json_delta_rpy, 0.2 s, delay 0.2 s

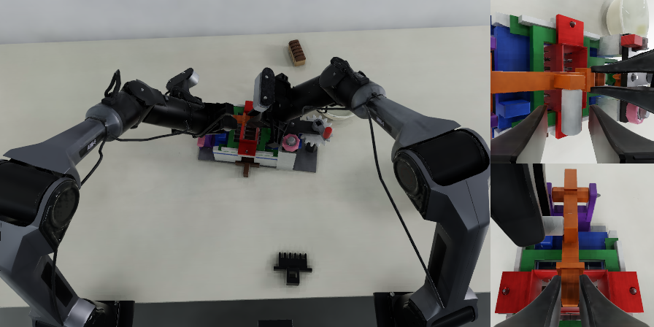R 397 -11 116, 11 70 -70, 99 -15 0, 14. L 376 50 130, 19 -65 -73, -11 -76 64, 33. Camera -17 -1 830, 40 1 -92, -2 -100 -2

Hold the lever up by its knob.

{"right": {"grip": 0.00}, "left": {"position": {"x": 0.3, "y": 0.4, "z": -0.2}, "grip": 0.32}}
